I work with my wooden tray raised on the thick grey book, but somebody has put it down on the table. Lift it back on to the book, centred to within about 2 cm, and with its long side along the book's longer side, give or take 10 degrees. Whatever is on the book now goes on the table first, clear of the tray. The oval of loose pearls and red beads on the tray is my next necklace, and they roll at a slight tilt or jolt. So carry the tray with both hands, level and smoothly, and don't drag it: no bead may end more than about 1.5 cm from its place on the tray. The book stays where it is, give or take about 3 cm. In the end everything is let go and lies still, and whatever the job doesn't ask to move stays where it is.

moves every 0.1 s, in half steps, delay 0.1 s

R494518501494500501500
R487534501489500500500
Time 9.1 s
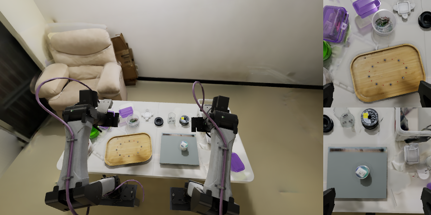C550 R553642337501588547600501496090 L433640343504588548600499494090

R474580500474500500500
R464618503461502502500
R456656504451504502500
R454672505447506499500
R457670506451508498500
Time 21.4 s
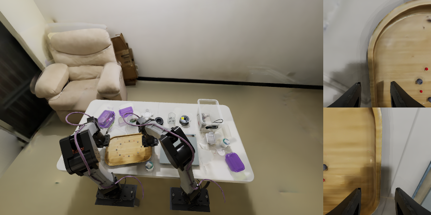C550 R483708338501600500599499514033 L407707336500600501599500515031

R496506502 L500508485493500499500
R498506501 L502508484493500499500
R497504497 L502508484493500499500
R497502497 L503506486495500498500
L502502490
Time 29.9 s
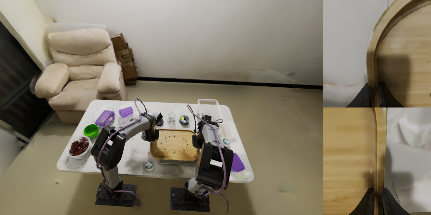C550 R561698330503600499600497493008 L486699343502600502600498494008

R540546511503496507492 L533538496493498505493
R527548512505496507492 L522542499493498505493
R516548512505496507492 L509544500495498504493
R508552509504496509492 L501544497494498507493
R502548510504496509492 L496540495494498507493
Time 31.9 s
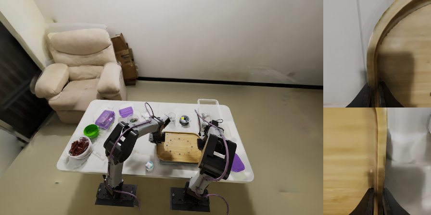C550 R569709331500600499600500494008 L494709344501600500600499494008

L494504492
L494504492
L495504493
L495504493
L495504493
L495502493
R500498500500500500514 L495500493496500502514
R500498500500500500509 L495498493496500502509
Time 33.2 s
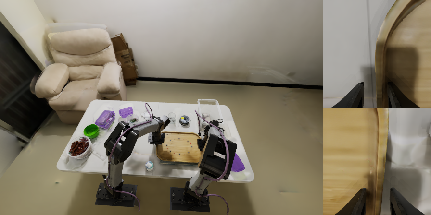C550 R569709331500600500600500498026 L491709341496600496600504496026

R501412502500508500511 L516412517509504490510
R501400502502508499520 L521396523512504488520
R497402493498508501515 L524388524515504485515
R493422484495508502520 L523396523517504484520
R492438482493508503513 L520412520515504485513
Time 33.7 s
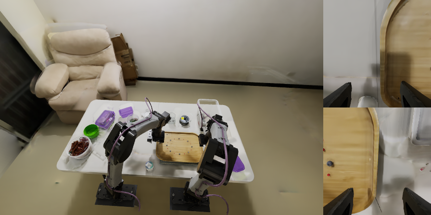C550 R570694334501600502600499498057 L491697340493599492600506496057

R492460482495508502507 L519436518516504486507
R494472485496508502500 L520452522515504485500
R495478489498508501500 L521458523517504484500
R497480493500508500500 L525460528519504483500
R498480495500508500500 L528460529521504482500
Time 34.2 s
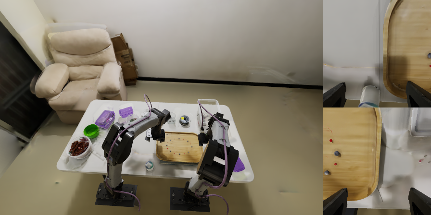C550 R569692332499600499600501498063 L490694339491599490600508496064

R498480496500508500500 L529460531521504482500
R499480498502508499500 L526464530519504483500
R500486500502508499500 L522476525513504485500
R500494500 L515492513508502492500
L509502505
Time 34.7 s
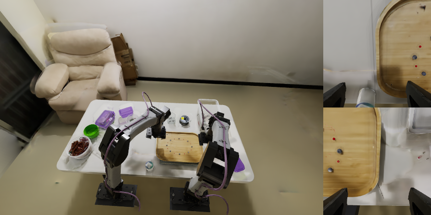C550 R569689331500600500600500495063 L492689343498600499600502495064

L504504500
L500504500
L499504498
L498504496
L498504496
L498504496
L498504496
L498504496
L499504498
L497504499
L497504499
L499504498
L499504498
L499504498
L497504499
hold
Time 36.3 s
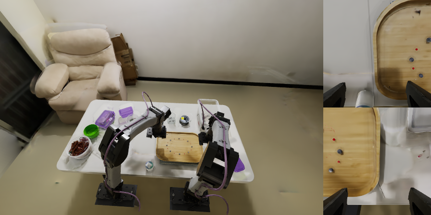C550 R569689332500600500600500494063 L493689343499600500600501495064

L499504498
L499504498
hold
hold
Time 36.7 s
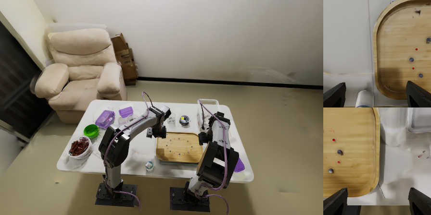C550 R569689332500600500600500494063 L493689343499600500600501495064

done
